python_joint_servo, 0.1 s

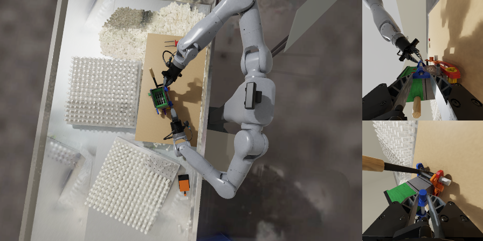R joints 45 -34 -60 -115 -148 6 -15, 454 -89 187, 43 64 -63, -65 -26 -71, 16. L joints -107 28 127 -110 41 -33 8, 409 44 185, 36 -93 -4, 5 6 -100, 35. Camera 334 175 1167, 1 -7 -100, -99 -10 0
right.servo_j([0.785, -0.600, -1.044, -2.011, -2.580, 0.109, -0.265])
right.gripper.move(0.016)
left.servo_j([-1.861, 0.494, 2.214, -1.928, 0.710, -0.580, 0.134])
left.gripper.move(0.035)

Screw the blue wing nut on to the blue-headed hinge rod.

right.servo_j([0.785, -0.600, -1.044, -2.006, -2.579, 0.111, -0.269])
right.gripper.move(0.000)
left.servo_j([-1.849, 0.507, 2.197, -1.928, 0.990, -0.536, 0.270])
left.gripper.move(0.000)
